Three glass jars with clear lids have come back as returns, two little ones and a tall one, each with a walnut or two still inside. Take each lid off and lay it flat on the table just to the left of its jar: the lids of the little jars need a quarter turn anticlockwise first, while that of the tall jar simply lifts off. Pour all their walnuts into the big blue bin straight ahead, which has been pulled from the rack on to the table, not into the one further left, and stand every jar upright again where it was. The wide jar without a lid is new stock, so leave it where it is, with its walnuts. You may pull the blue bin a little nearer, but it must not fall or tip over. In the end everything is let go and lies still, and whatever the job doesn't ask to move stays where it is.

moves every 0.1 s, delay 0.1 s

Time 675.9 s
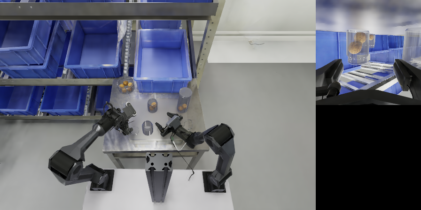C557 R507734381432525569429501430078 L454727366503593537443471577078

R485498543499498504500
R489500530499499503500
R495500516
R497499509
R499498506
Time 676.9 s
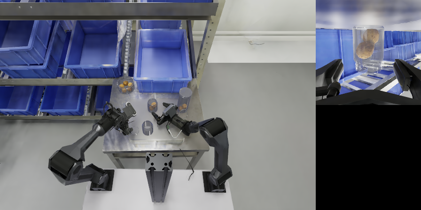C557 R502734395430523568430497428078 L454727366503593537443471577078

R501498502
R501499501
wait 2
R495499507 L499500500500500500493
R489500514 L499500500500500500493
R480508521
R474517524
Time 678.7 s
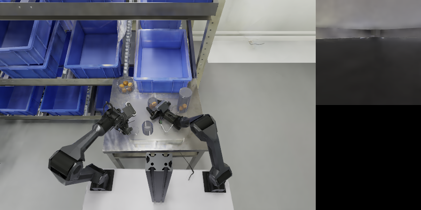C557 R492741408431523568430497429064 L454727366503593537443471577072

R496496498 L506498498500506501500
R497496498 L511495497499511503500
R498495498500499499490 L525487496501526505500
R498493497499499498490 L539480496503538507500
R506483491504491494490 L550477494505550509500
R513473486509483490490 L554475493506555511500
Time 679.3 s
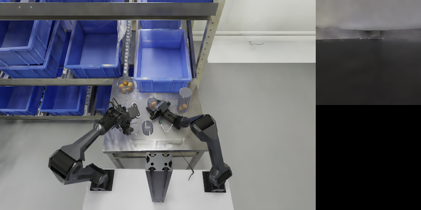C557 R492741407430525567430498428064 L461722367509592538470466589072

R517461465517473485490 L556474491508557511500
R520453449522467483490 L556474490509557510500
R518455435524464482490 L556475488511557509500
R516461429524464481490 L556475487512556509500
R511472437521469484490 L550478488511549507500
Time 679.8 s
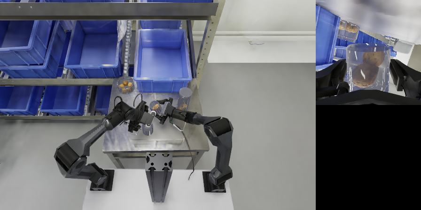C557 R497727390414530541468531410064 L483711367526590535547457577072

R508482446517475486490 L544481489510543506500
R505491465510484491490 L532487491507530503500
R504496479505492495490 L524491492505521502500
R503501493 L515494493502511500500
R503503501497503500490 L510495494500506498500
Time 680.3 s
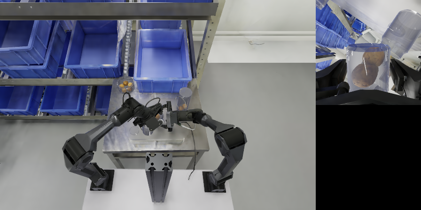C557 R499718371409537518506555416064 L497706366534589530580456540072

R502505505496504501490 L507496494499502498500
R502505506496505501490 L506496494499501497500
R502505506496505501490 L506496495
R502505506496505501490 L506496495
R502505506496505501490 L505496495
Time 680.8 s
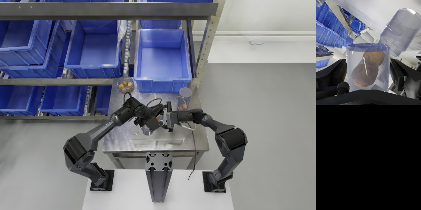C557 R499718370409538517507555417064 L498705366535589529582456537072

R502504506497504501490 L503496497
R502504505498503500490 L502497499
R501503503 L501497500
R501503502 L500497500
R501503501 L500497500
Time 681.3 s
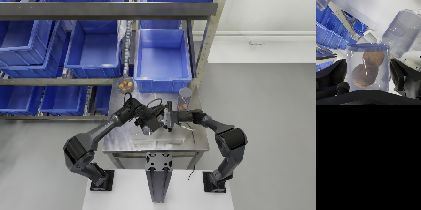C557 R500718371409537519504553415064 L499705365536589528581455538072

L500498500
hold
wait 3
L502503504
L503505508501499499500
L503510511
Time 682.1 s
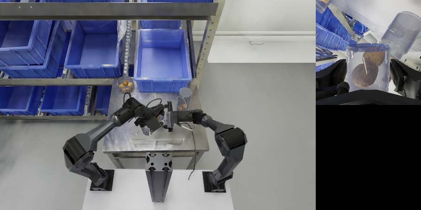C557 R500719371409538520503552415064 L499705365537588529581454538072

L502516512
L500519510
L498519508498500503500
L497515506498500503500
L497512504
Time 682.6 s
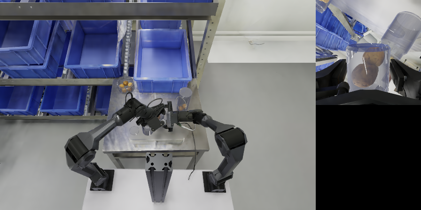C557 R500719371409538520503552415064 L501707367538588530580453537072

L497509503499500502495
L498508503499500502495
L498508503499500502493
L497508503
L498506502
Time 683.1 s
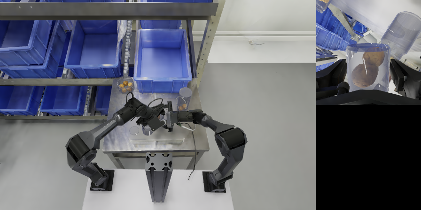C557 R500719371409538520503552415064 L501709368537588529580454538064

L498504501
L499502500
hold
L500501500500500500478
L500501500500500500478
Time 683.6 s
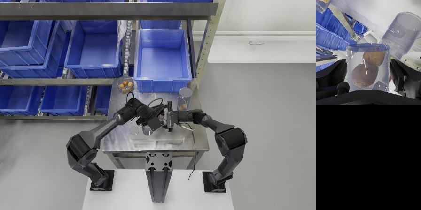C557 R500719371409538520503552415064 L500710368536589529581455538060

L500500500500500500484
L500500500500500500484
L504498503500494494484
L507497507500489489490
L507495509496475479490
R499496499 L508490511492461469490
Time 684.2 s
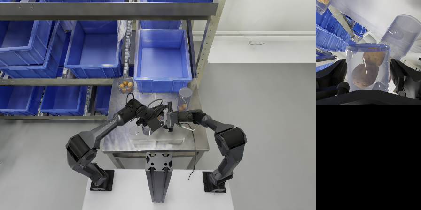C557 R500720371410539520504553415064 L500711368538588530579452539056

R498494498 L506487511488450461487
R497492499499500503490 L505485512485443455486
R497491500499500504490 L503484510483443455487
R500500500500500500490 L500500500500500500490
R500500500500500500490 L500500500500500500490
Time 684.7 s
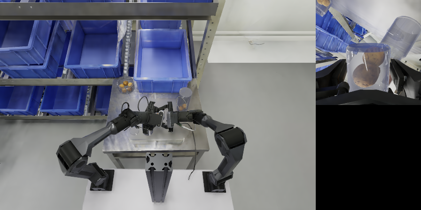C557 R501721372410539520503552415064 L500711369548575545517441579055

L501501499503507505490
L501500500501503501490
hold
hold
hold
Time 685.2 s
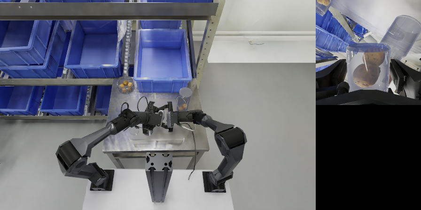C557 R500720372410539520503552415064 L500711369548575544520441578055

hold
hold
hold
hold
hold
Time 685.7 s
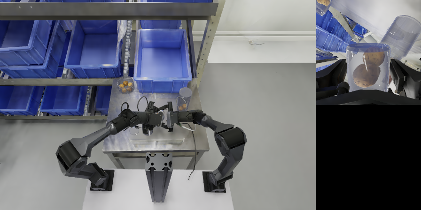C557 R500720372410539520503552415064 L500711369549575544520441578055

hold
L502498503501495497490
L503496506501490492490
L502496506498481485490
L501496505495473479490
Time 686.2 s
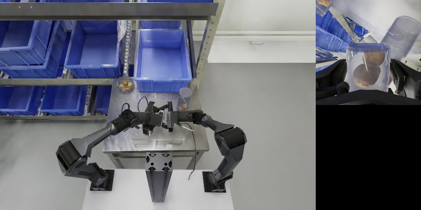C557 R501721372410539521503552415064 L500711369548575547517440578055

R499499498 L500497503492469475490
L498498502491468475490
L498498501491468476490
L496499501491469477490
L493500503491467478490
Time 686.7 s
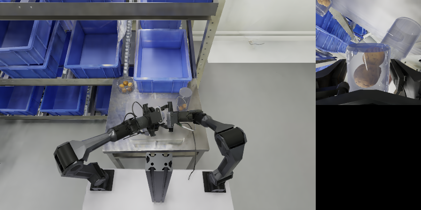C557 R501721372410539521503553415064 L499712368545567560468449580055

L490501503491466478490
L489501504491462477490
L488501504491459475490
L490503503491461476490
L491505503490464477490
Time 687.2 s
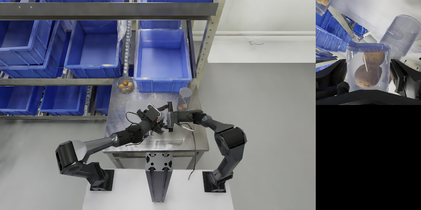C557 R500721372410539520503552414064 L499711367535561571421478558055

L489497495493475487490
L487489487496485496490
R500499502 L474475496494489501490
R503500505 L464462507490488500490
R512502519502509497490 L453462531487487502490
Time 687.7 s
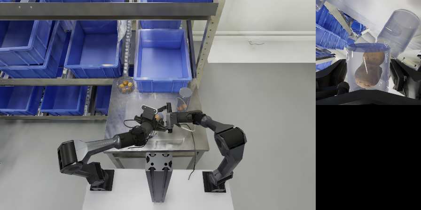C557 R499719370409537517505551414064 L497708364526566571406499535055

R518504527503514496490 L447468550487487503490
R529493543507522496490 L454496560486491506490
R538483553511528496490 L464522563483494509490
R541468559514531497490 L473545561482498509490
R539457561515532498490 L478555557482500508490
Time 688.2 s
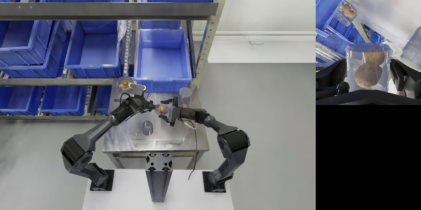C557 R507714384417536543484558420064 L482705384513582556402501522055

R533448560516530499490 L483559551485502505490
R529442559516527499490 L486559548487503503490
R522441558517523497490 L490557538491502502490
R516440557518519494490 L493554532494502501490
R513448562519515489490 L495540518
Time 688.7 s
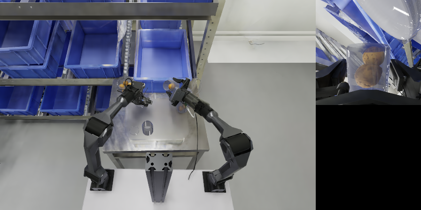C557 R519692410442521579454572447064 L475735403508594533403499525055

R512457565519513484490 L497527508500500500490
R514466569522511476490 L498512502501499499490
R519470572525510470490 L497504498500498500490
R520474570530509459490 L497497497
R519475565534509451490 L497492497
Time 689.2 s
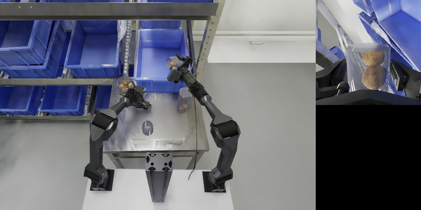C557 R525678440460509591465591476064 L474749406507596529404499527055

R513475549535507444490 L497489498502498499490
R508474535536506442490 L497488499502498499490
R504470519535506441490 L497487499502498499490
R501466509537505440490 L498487499502498499490
R499463502534504446490 L498488498
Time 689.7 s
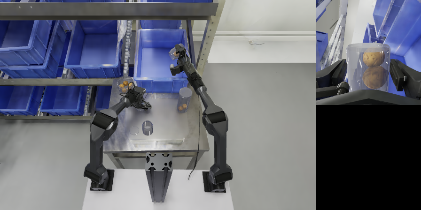C557 R531680462468498595533594513064 L474750406507596528404499527055

R499462498531504452490 L498490499
R498465495524503464490 L499494500
R498468493520502472490 L499497500
R498470491515501482490
R498471490512500487490
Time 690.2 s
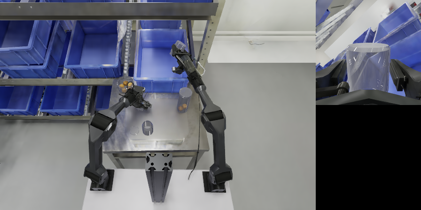C557 R532679466467490594571563531064 L474747406508595530403500526055

R498471490510499491490
R498471490509499493490
R498470489509499493490
R499470489509499493490
R499472490508499494490
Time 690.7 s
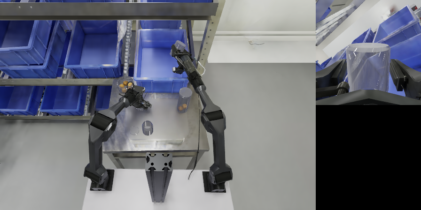C557 R532678466467489594574559533064 L474747406507595530403499526055

R499476491506499495490
R500484494504500497490
R500494498
R501502501
R501506502
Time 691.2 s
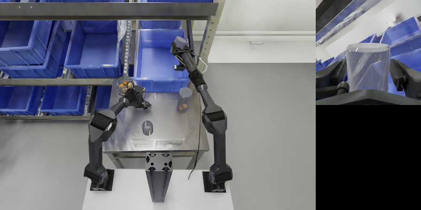C557 R531670463465483592576551539064 L474747405507595530403499526055

R501506502
R501506502
R500506502
R500506502
R500505502
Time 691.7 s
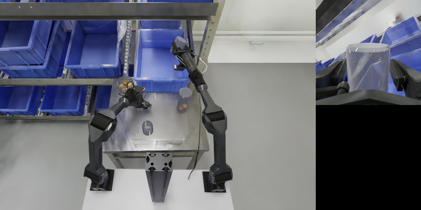C557 R532670463465483592576552538064 L474747405507595530403499526055

R499505501
R499504501
R499503501
R499503501
R499503501
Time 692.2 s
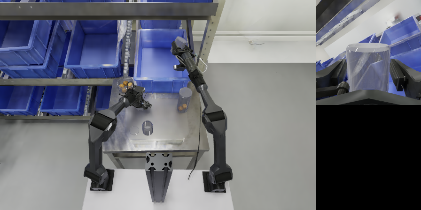C557 R532671463465484592576552538064 L474747405507595530403499526055

R499502500
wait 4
L501504501
L501509501
R498501499496498507490 L501511501500500500507
R496504499493497514490 L501513500
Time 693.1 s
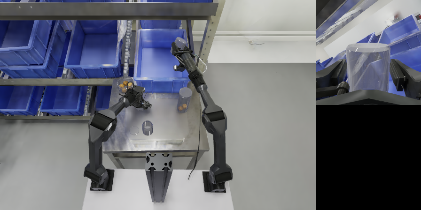C557 R532672464465485593576553537064 L474747406507595530403499526055

R492510496484494529490 L500513499500500500524
R488514493478492540490 L500511499499500500524
R484516488472490551490 L501509500499500500514
R480514484470490556490 L501508500
R473514474468490557490 L499503497498500500500
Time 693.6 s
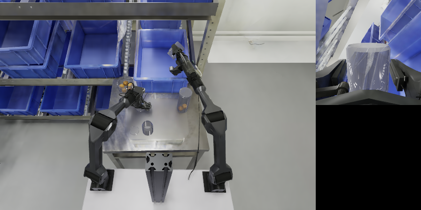C557 R528679461465494593541589521064 L474748405507595530403499526078

R468515466466489557490 L498498494496500501500
R461516450464488556490 L499485495497500500500
R457517439463487555490 L500471497499500499500
R455518431465486551490 L490454488502503496500
R455519428467486550490 L479443478503505494500
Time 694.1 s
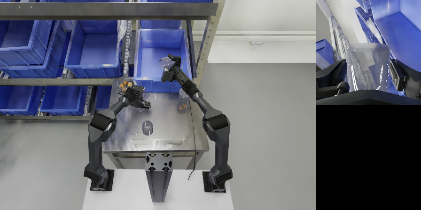C557 R513688442454510588469591473064 L473744404507596529403499526078

R457527431468487547490 L474442473505506494500
R462535437467489545490 L474447472505506495500
R467549448467491540490 L482462478505505497500
R470559457468493537490 L489474484504504498500
R474569468471494531490 L496490491
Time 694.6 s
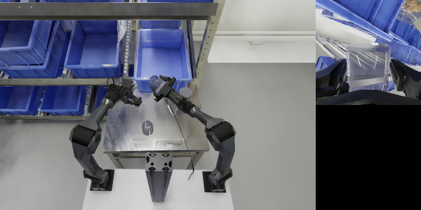C557 R497699414436515575434539436064 L463719397515591538406502533078

R477577476473495526490 L501501495
R483583487479497517490 L503506498
R489584493484499509490 L503507499497500498500
R495569497491500504490 L503507499
R498555499495501501490 L503507499
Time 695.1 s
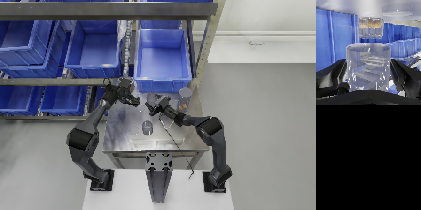C557 R491728406429520567431499428064 L462717395516591539406502534078

R499538499 L503506500
R498527499499500500490 L502506500
R499518499 L501505501
R501513500 L501504501
R501509500500500501515
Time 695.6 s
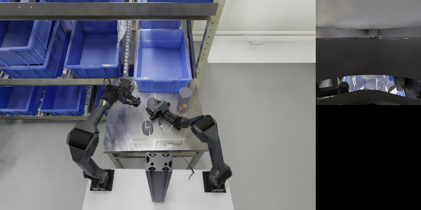C557 R491740406430524567430496429064 L463718395517591537406504534078

R500507500501500501515
R500508500500500501512
R501510500
R501511500
R501511500
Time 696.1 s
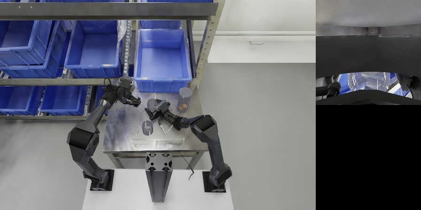C557 R491739406430522568430496429078 L463718395517591537406504534078

R501510500
R501506500
R501502500
hold
hold
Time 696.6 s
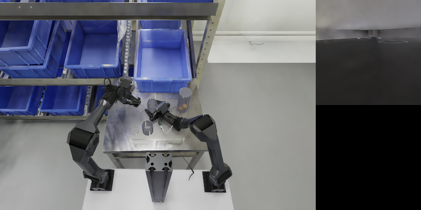C557 R491742406430523567430495429078 L463718395517591537406504534078

R505499496 L509496501502501500500
R508499492 L518493502504502499500
R518495482500499499500 L541484502507504497500
R525488474 L562477503510507496500
R537480460500503501500 L578470503513509494500
R544476449499506502500 L584467503514509493500
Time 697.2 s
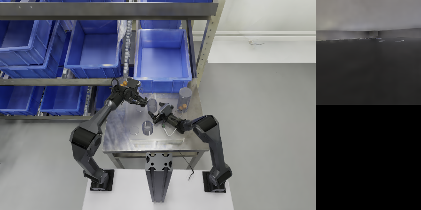C557 R498741400431524568429495429078 L476715395522589541408505539078

R559477451499512501500 L586466502516509492500
R571480460499517501500 L586465501517508492500
R580483478500521500500 L586465501519508491500
R586486492500525499500 L586463502520508490500
R576487508502524499500 L577471505519507491500
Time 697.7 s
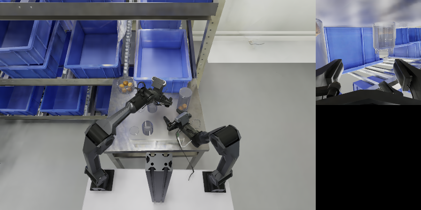C557 R524729384446522581416494446078 L512708396535578551414504552078

R564488517502521499500 L567477508518506492500
R543494518501515498500 L547486509514503494500
R528499513500509498500 L532489508511502496500
R513505508499504498500 L517484506508501496500
R504506505 L509476504508501496500
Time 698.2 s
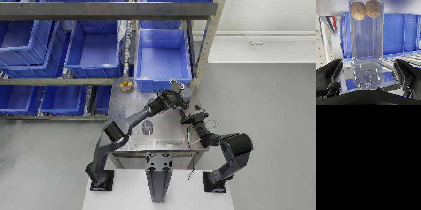C557 R546722390468517593405496468078 L533713398540571558418501557078

R499507503 L504471503507501496500
R498507502 L503469502508501496500
R498508502497499499500 L503470501508501496500
R498508502497499499500 L503471501507501496500
R498508501 L502474500506501496500
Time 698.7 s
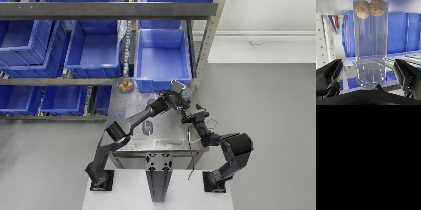C557 R547722391469516594405496470078 L534713399541570559417500556078

R498508500 L501478500504501497500
R498506500 L501486500503501498500
R498504500 L501495500
R498502500
hold
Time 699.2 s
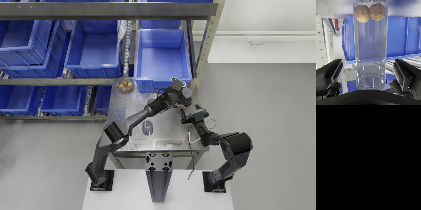C557 R547723391469519593405496469078 L535706399544565562418501557078

L500502500
L499502500
L500502500
L500502500
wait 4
L501500503
L503498506499500500500
L510500514
L513504520
L512508521
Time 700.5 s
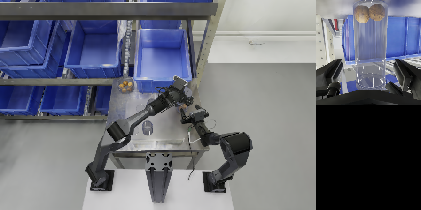C557 R547724391469519593405496469078 L539705401545564562419501559078

L509510520
L505509516
L503508511
L500505506
L498500504
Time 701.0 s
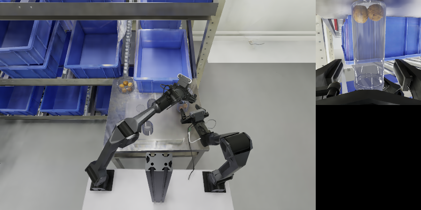C557 R547724391469519593405496469078 L543709407545565561419500559078

L497498503
L497497502
L496497502
L496497502
L497498502
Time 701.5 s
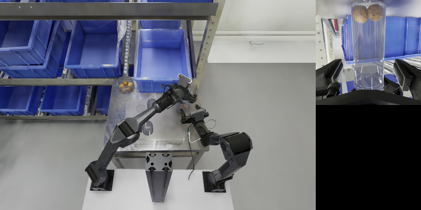C557 R547724391469519593405496469078 L544710407544566561419500559078

L498498501
hold
hold
hold
L500500500501500500479
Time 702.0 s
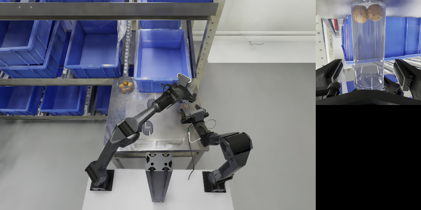C557 R547724391469519593405496469078 L543709408544566561419500558078

L500500500501500500479
L500500500501500500486
L500500500501500500486
L497493498499500501486
L494486497498499502490
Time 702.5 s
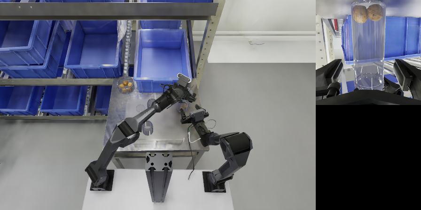C557 R547724391469519593405496469078 L543709408544566561419500558072

L497481498500500501490
L501481500501501499490
L503489501
L502498500
L501503500
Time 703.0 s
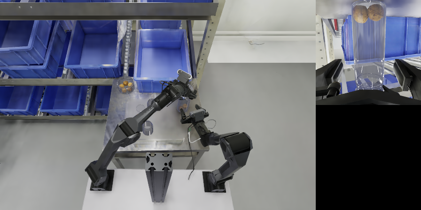C557 R547724391469519593405496469078 L543702408545565562419500558072

L500503500
L500502500
hold
hold
hold
